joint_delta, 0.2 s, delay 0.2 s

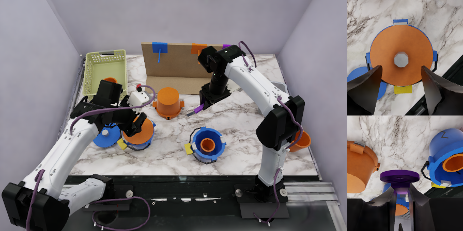R joints 29 114 113 -88 2 94, 316 -91 181, 1 -1 -100, -91 -42 0, 18. L joints -18 65 57 -49 20 28, 238 189 177, 38 -48 -79, -78 -63 0, 62. Camera -109 44 852, 49 -1 -87, -1 -100 0

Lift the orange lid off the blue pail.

R503512497501525505482 L499502492516489493499
